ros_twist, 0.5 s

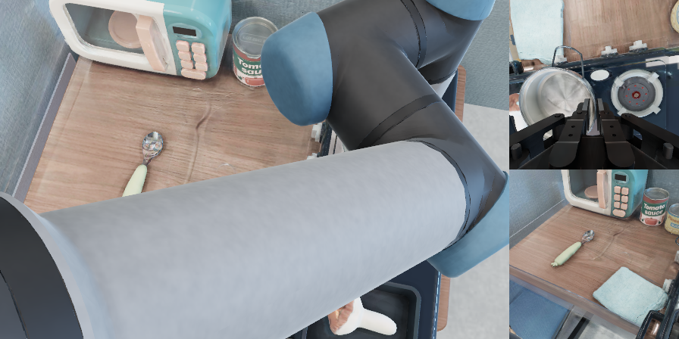R 363 -230 120, -14 2 -99, 98 -17 -14, 8. Camera 72 -146 758, 37 7 -93, 19 -98 0

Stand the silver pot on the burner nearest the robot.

twist: {linear: {x: 0.000, y: 0.001, z: -0.019}, angular: {x: 0.00, y: -0.01, z: -0.01}}
gripper: {position: 0.000}
